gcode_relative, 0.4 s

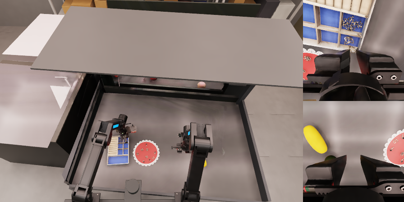R 298 -289 194, -2 0 -100, 1 100 0, 29. L 470 113 54, 6 -16 -99, 96 27 1, 14. Camera -93 -47 1344, 57 -2 -82, -1 -100 2

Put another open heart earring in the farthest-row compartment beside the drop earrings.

T1 G91 G1 X0.0 Y0.0 Z0.0 A0.0 B0.0 C0.0 S30.5
T2 G91 G1 X-1.2 Y1.8 Z-14.3 A0.1 B0.1 C0.1 S10.7
